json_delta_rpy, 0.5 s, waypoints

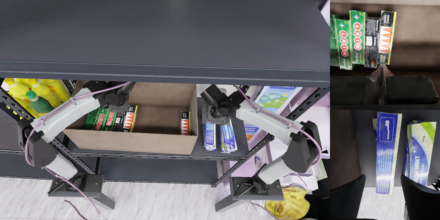R 259 -202 126, 44 -1 -90, -4 -100 -1, 68. L 274 201 194, 50 1 -87, 0 -100 -1, 0. Camera -199 16 948, 53 0 -85, 1 -100 1

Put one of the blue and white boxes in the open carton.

{"right": {"position": {"x": 6.7, "y": -4.4, "z": 2.8}, "rotation": {"roll": -0.4, "pitch": -1.5, "yaw": -1.7}, "grip": 0.78}, "left": {"position": {"x": 0.2, "y": 41.6, "z": 107.9}, "rotation": {"roll": -10.2, "pitch": -5.8, "yaw": -1.2}}}
